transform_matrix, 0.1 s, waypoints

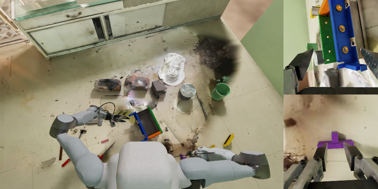R 95 -402 68, -4 11 -99, -92 -39 0, 31. L 386 116 202, -8 -90 -42, -6 43 -90, 85. Camera 46 15 1509, 41 -2 -91, 0 -100 2
right matrix: 0.385 -0.922 -0.044 0.095 -0.915 -0.388 0.112 -0.402 -0.120 -0.003 -0.993 0.068; gripper: 0.031
left matrix: -0.995 -0.056 -0.081 0.386 0.049 0.428 -0.903 0.116 0.085 -0.902 -0.423 0.202; gripper: 0.085

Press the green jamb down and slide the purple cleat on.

right matrix: 0.386 -0.922 -0.044 0.095 -0.915 -0.388 0.113 -0.401 -0.121 -0.003 -0.993 0.060; gripper: 0.032
left matrix: -0.996 -0.048 -0.076 0.385 0.049 0.421 -0.906 0.116 0.076 -0.906 -0.416 0.201; gripper: 0.086
